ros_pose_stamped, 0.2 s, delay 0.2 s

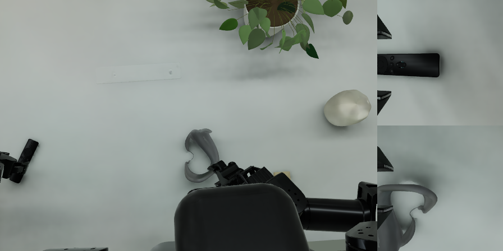R 188 -33 101, 17 36 -92, 88 37 30, 46. L 273 588 53, 15 -8 -98, 44 90 -1, 68. Camera 167 51 1186, 16 -1 -99, -7 -100 0
right_pose: {position: {x: 0.1879, y: -0.0329, z: 0.1012}, orientation: {x: -0.526, y: -0.826, z: -0.200, w: 0.027}}
right_gripper: {position: 0.0461}
left_pose: {position: {x: 0.2733, y: 0.5885, z: 0.0531}, orientation: {x: 0.224, y: 0.971, z: -0.023, w: 0.084}}
left_gripper: {position: 0.0683}

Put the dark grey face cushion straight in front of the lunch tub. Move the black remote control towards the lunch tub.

right_pose: {position: {x: 0.1913, y: -0.0216, z: 0.0769}, orientation: {x: -0.526, y: -0.826, z: -0.201, w: 0.027}}
right_gripper: {position: 0.0449}
left_pose: {position: {x: 0.2790, y: 0.5866, z: 0.0304}, orientation: {x: 0.224, y: 0.971, z: -0.023, w: 0.085}}
left_gripper: {position: 0.0691}
